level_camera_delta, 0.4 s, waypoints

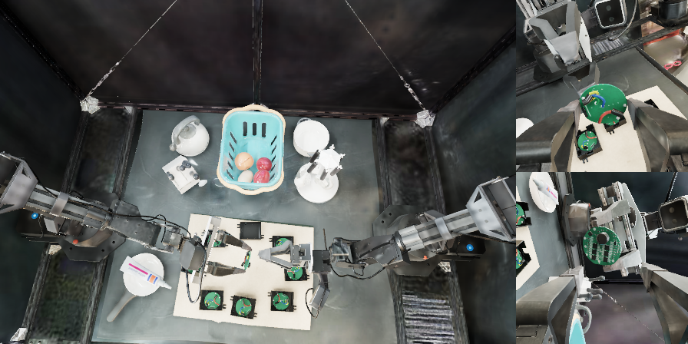R 20 735 65, -99 10 -2, -10 -99 4, 54. L -25 745 58, 95 21 -24, -29 24 -93, 43. Camera 959, 1 94 34, 100 -1 0

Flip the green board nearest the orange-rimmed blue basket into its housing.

R549468512497491500499 L500510505506500509489
